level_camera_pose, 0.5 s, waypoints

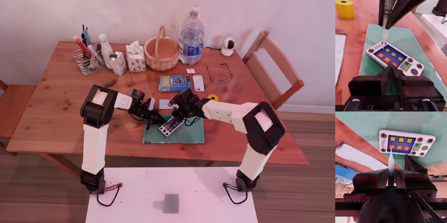R 55 836 486, -39 84 37, -65 3 -76, 11. L 3 898 476, 89 41 -20, -14 -17 -98, 0. Camera 923, 2 86 51, 100 -2 0
R514709372461584537435503424011 L501725369589541480486483402000

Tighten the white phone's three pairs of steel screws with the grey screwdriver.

R510708363447583516474502404000 L500727369588544482488484402000
